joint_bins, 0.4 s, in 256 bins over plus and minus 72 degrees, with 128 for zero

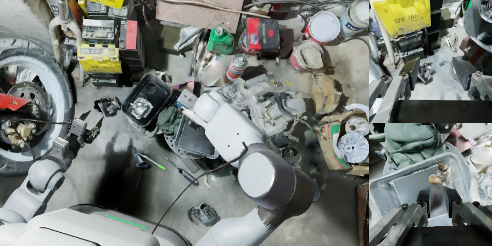R joints 58 70 -125 99 93 -26 -19, 452 -135 325, 4 12 -99, 95 -30 0, 20. L joints 102 -69 -28 -128 -20 33 -7, 367 209 278, 79 -12 -61, -14 -99 2, 51. Camera 256 -147 1624, 13 3 -99, 29 -96 0

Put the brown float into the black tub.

121 129 129 125 132 128 134 98 128 128 128 128 128 128 128 125
